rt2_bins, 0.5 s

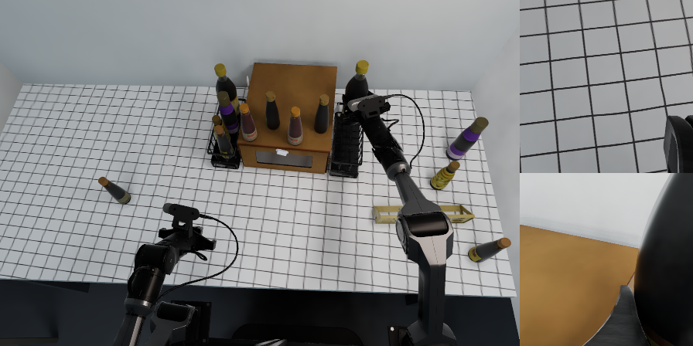R 662 -138 196, 93 35 -14, 35 -94 -1, 62. L 214 273 179, 52 -8 -85, -15 -99 0, 0. Camera -6 2 1029, 42 13 -90, 11 -99 -10

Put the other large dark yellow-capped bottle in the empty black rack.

0 129 127 114 128 128 128 201 128 128 128 128 128 128 255
